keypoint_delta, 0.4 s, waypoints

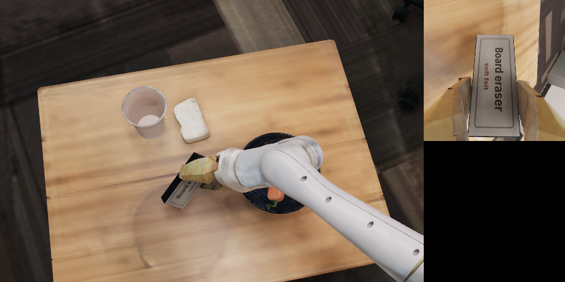R -42 1148 335, -69 71 12, -71 -70 8, 56. Camera 1253, 0 94 35, 100 0 0

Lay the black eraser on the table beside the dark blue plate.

R500511529477481447529530523
